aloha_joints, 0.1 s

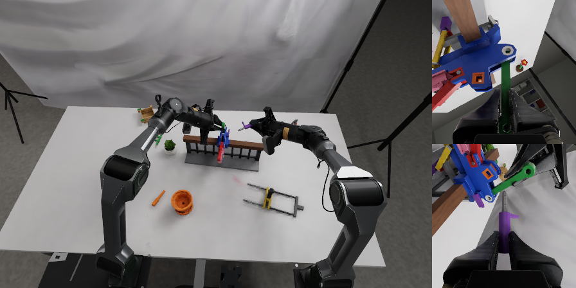R joints -11 112 -77 -93 -46 -16, 479 -92 222, 51 78 -37, 26 27 93, 14. L joints -14 123 -105 -49 56 -68, 471 27 210, 25 -72 -65, 89 -9 45, 11. Camera -98 10 910, 57 4 -82, 6 -100 0
[-0.243, 2.143, -1.830, -0.860, 0.978, -1.184, 0.11, -0.191, 1.956, -1.348, -1.630, -0.809, -0.277, 0.14]

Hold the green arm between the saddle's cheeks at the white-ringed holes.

[-0.243, 2.144, -1.829, -0.861, 0.975, -1.183, 0.00, -0.181, 1.966, -1.369, -1.442, -0.689, -0.394, 0.00]
